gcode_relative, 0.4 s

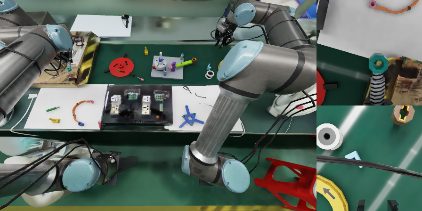R 769 -411 153, 0 0 -100, 81 58 0, 30. L 548 497 242, 20 5 -98, -28 96 -1, 16. Camera 76 1 753, 38 0 -93, 1 -100 0

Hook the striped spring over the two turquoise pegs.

T1 G91 G1 X0.0 Y0.0 Z0.0 A0.0 B0.0 C0.0 S29.4
T2 G91 G1 X-0.2 Y1.2 Z-1.1 A0.0 B-0.2 C0.1 S0.0
